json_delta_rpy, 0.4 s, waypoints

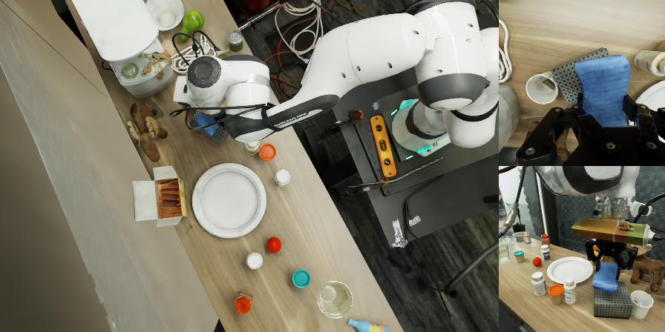R 579 -188 130, -1 -1 -100, -28 96 0, 53. Camera 592 142 1321, -4 -14 -99, -95 32 0

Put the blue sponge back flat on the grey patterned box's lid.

{"arm": {"position": {"x": 5.2, "y": -14.0, "z": -15.9}, "rotation": {"roll": 0.8, "pitch": -0.4, "yaw": 2.5}, "grip": 0.15}}
